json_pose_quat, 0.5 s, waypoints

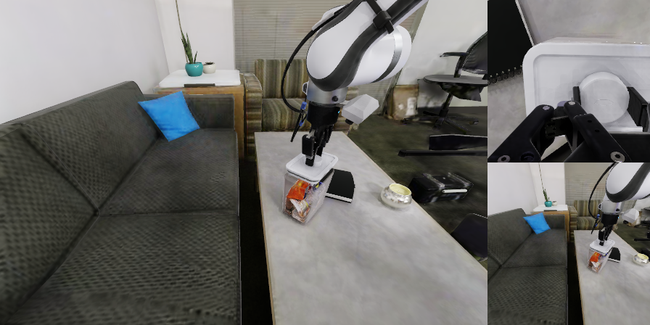R 712 187 207, -1 -1 -100, -60 80 0, 50. Camera 275 474 506, 83 -15 -54, -19 -98 -1
{"arm": {"position": [0.712, 0.187, 0.207], "rotation": [0.007, 0.314, -0.949, 0.003], "gripper": 0.050}}

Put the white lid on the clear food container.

{"arm": {"position": [0.715, 0.187, 0.191], "rotation": [0.002, 0.314, -0.949, 0.003], "gripper": 0.010}}
